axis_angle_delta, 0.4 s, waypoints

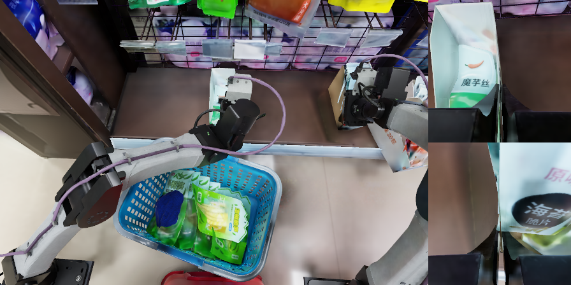R 488 -416 41, 63 8 -77, 8 -100 -3, 4. L 481 -80 100, 96 -5 -27, -6 -100 -3, 3. Camera 37 -68 710, 46 6 -89, 7 -100 -3

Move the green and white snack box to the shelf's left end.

right position: 1.0 0.3 2.7; rotation: -0.04 -1.00 0.06 3.8; gripper: 0.0
left position: -0.2 0.6 2.7; rotation: -0.67 -0.71 0.23 0.9; gripper: 0.0
